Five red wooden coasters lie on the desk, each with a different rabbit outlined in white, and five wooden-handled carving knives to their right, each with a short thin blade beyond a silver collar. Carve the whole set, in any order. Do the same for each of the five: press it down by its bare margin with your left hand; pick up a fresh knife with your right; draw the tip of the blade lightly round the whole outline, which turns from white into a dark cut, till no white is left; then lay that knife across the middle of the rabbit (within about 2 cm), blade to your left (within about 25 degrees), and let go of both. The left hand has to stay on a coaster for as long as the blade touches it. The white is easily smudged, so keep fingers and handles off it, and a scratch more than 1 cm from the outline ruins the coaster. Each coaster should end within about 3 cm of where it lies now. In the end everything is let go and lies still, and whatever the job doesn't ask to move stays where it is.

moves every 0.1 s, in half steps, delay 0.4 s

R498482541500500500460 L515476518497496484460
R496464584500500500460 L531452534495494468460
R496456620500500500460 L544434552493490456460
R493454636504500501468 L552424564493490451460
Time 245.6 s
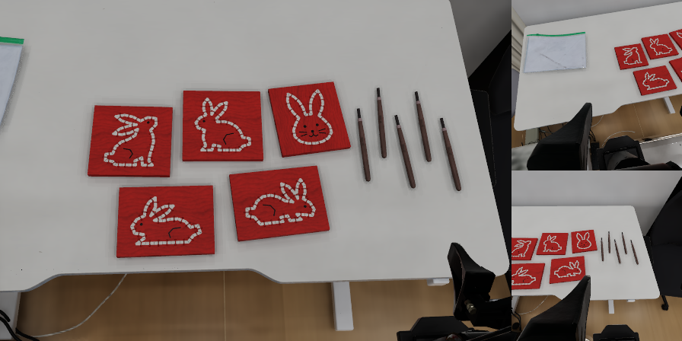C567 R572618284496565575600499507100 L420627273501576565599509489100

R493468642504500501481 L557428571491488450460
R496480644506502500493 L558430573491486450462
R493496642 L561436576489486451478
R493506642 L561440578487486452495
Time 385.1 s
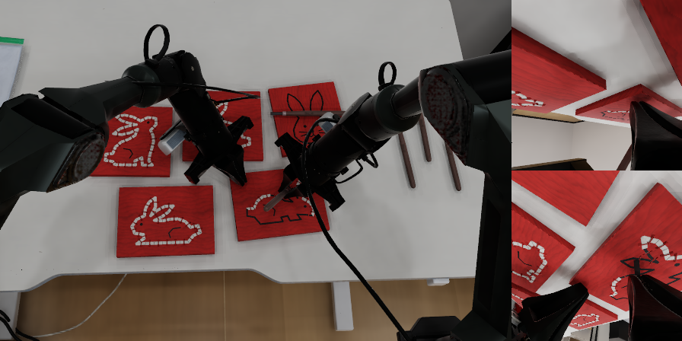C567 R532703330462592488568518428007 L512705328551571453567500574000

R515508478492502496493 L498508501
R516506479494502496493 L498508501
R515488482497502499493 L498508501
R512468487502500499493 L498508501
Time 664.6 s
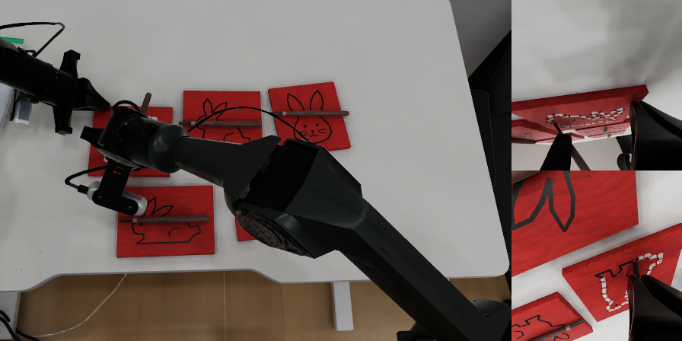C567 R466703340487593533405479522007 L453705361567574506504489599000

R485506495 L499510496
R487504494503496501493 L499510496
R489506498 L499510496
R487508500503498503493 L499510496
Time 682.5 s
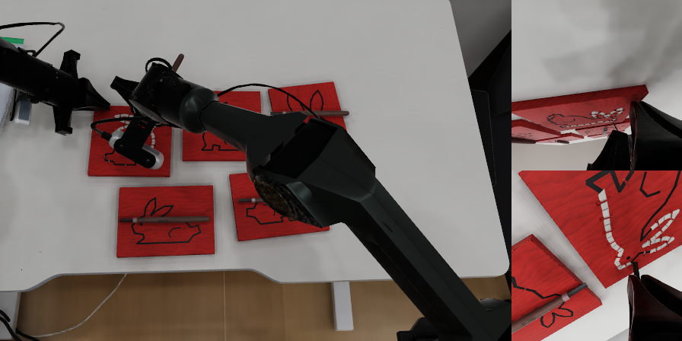C567 R474702361486590541411471534007 L453705361567574506503489599000

R489510493 L499510496
R488510496 L499510496
R486508496 L499510496
R483506495 L499510496
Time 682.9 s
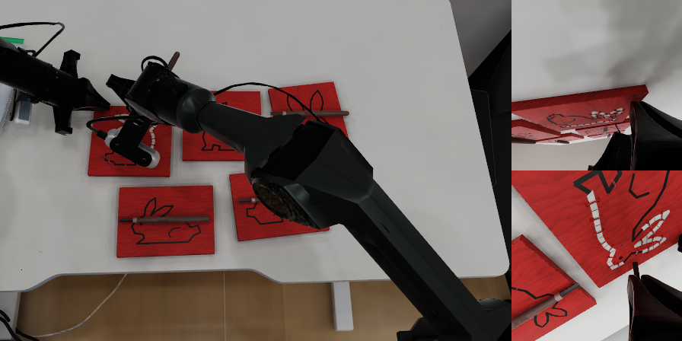C567 R472702361485590541411470533007 L453705361567574506503489599000

R483506493 L499510496
R480508492501496502493 L499510496
R482506491 L499510496
R484506491 L499510496
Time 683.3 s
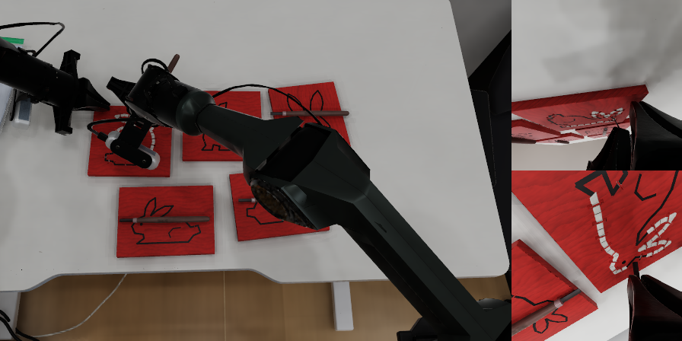C567 R472704362485590542411470533007 L453705361567574506503489599000

R482502491501498502493 L499510496
R485500493 L499510496
R484502491501498502493 L499510496
R481506490 L499510496
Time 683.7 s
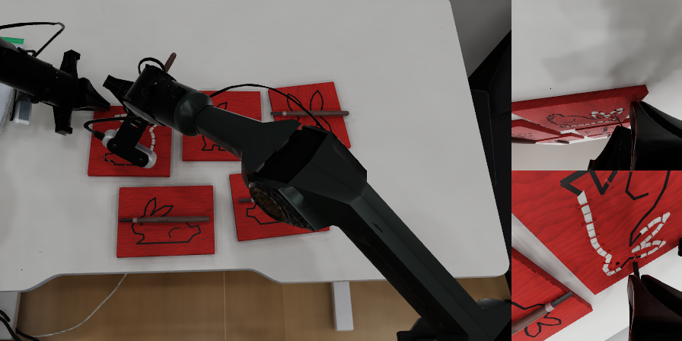C567 R470704363484589543411468532007 L453705361567574506503489599000

R480506490501496502493 L499510496
R477508489 L499510496
R479508488501496502493 L499510496
R481508490 L499510496
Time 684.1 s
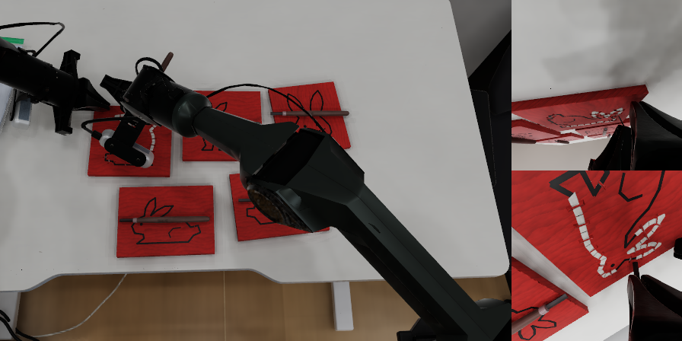C567 R469704363483588543411467532007 L453705361567574506503489599000

R484504491501496502493 L499510496
R485500493 L499510496
R482502491 L499510496
R479506488501496502493 L499510496
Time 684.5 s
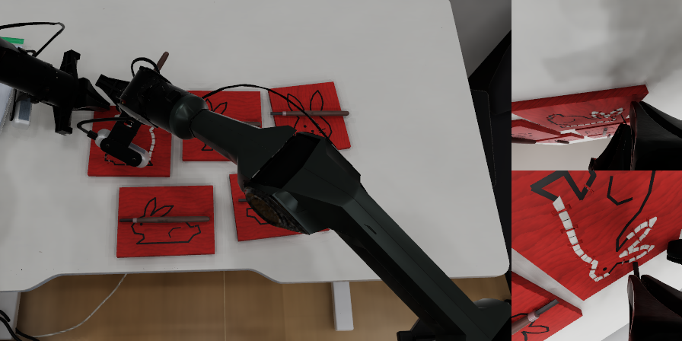C567 R466704363481587545412465531007 L453705361567574506503489599000

R480508486 L499510496
R481510483 L499510496
R479510482501496502493 L499510496
R481510481 L499510496
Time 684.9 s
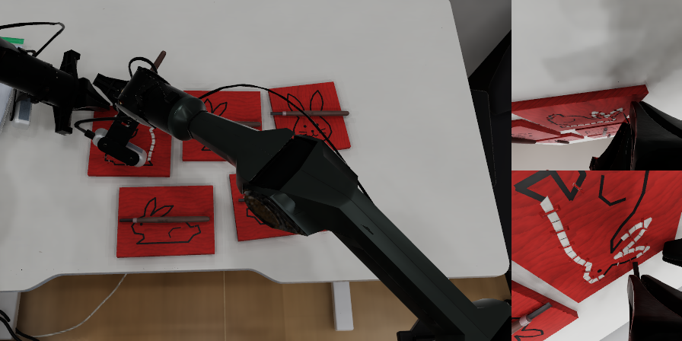C567 R465704364480587546412464530007 L453705361567574506503489599000

R481510481 L499510496
R481510481498496501493 L499510496
R485510482 L499510496
R490510482 L499510496
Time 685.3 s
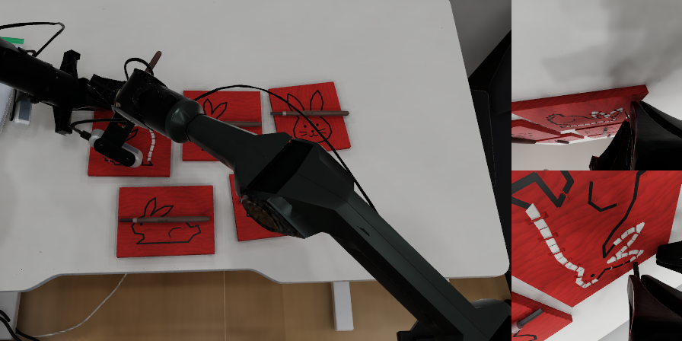C567 R463704364478586546412462529007 L453705361567574506503489599000

R492508484 L499510496
R493506486497498499493 L499510496
R494486489 L499510496
R495468491498498501493 L499510496
